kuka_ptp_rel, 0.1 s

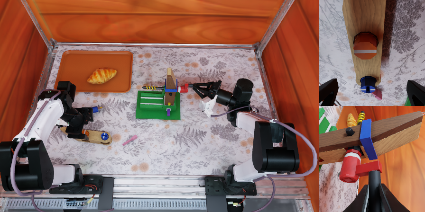R joints 0 87 34 40 -62 -91, 357 -163 194, 47 88 -12, 23 1 97, 14. L joints 2 76 51 -64 15 -80, 207 274 97, 1 -26 -97, 99 -13 4, 75. Camera -146 5 957, 48 -2 -88, 0 -100 3

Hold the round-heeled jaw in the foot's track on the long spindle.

R: GRIP(0.0)
L: PTP_REL {A1 0.02, A2 0.14, A3 0.12, A4 -0.15, A5 -0.01, A6 -0.02}
L: GRIP(75.7)
